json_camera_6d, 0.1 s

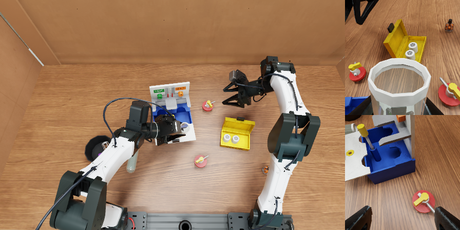R 218 -78 879, -80 20 56, 18 -82 54, 62. L 32 55 805, 90 1 44, 12 96 -26, 39. Camera 923, -1 -46 -89
{"right": {"position": [0.218, -0.078, 0.879], "rotation": [-0.572, -0.531, -0.626, 0.175, -0.824, 0.539], "gripper": 0.062}, "left": {"position": [0.032, 0.055, 0.805], "rotation": [0.427, -0.290, -0.857, 0.118, 0.957, -0.265], "gripper": 0.039}}

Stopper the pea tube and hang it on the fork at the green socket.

{"right": {"position": [0.231, -0.079, 0.921], "rotation": [-0.601, -0.476, -0.642, 0.142, -0.854, 0.501], "gripper": 0.062}, "left": {"position": [0.024, 0.061, 0.808], "rotation": [0.392, -0.317, -0.863, 0.196, 0.946, -0.259], "gripper": 0.029}}
